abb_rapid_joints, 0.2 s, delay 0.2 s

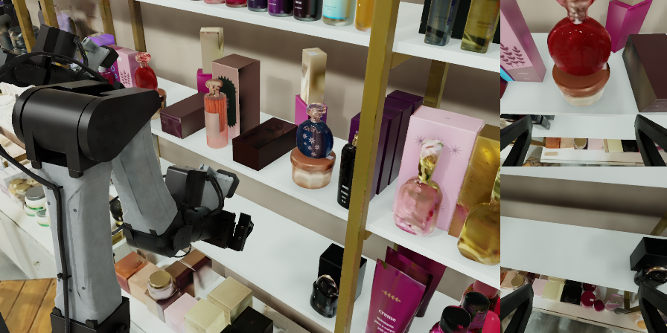R joints 18 100 21 48 6 4, 366 -147 -62, 84 17 -51, 20 -98 0, 97. L joints -3 79 46 2 -5 -2, 417 240 84, 86 3 -51, 4 -100 -1, 97. Camera -127 -621 487, 65 54 -53, 64 -77 -1
T_ROB_R: MoveAbsJ [18.2,100.2,21.4,47.8,5.9,3.5], vmax, fine, tool0;
T_ROB_R: g_MoveTo 97.1;
T_ROB_L: MoveAbsJ [-3.3,79.0,46.2,2.3,-4.6,-2.3], vmax, fine, tool0;
T_ROB_L: g_MoveTo 97.1;

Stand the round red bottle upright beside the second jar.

T_ROB_R: g_MoveTo 98.2;
T_ROB_L: MoveAbsJ [-3.0,78.8,46.3,2.2,-4.4,-2.3], vmax, fine, tool0;
T_ROB_L: g_MoveTo 98.2;
